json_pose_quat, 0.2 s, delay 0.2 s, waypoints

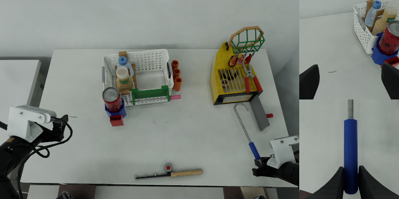R 157 -334 75, 38 17 -91, 24 -97 -8, 16. L 237 310 267, 80 -16 -58, -20 -98 0, 76. Camera 3 14 854, 44 3 -90, 2 -100 -3
{"right": {"position": [0.157, -0.334, 0.075], "rotation": [0.065, -0.970, -0.112, -0.205], "gripper": 0.016}, "left": {"position": [0.237, 0.310, 0.267], "rotation": [0.046, 0.883, -0.092, 0.458], "gripper": 0.076}}

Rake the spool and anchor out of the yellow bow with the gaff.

{"right": {"position": [0.160, -0.327, 0.064], "rotation": [0.093, -0.968, -0.098, -0.213], "gripper": 0.000}, "left": {"position": [0.237, 0.309, 0.267], "rotation": [0.046, 0.884, -0.096, 0.455]}}
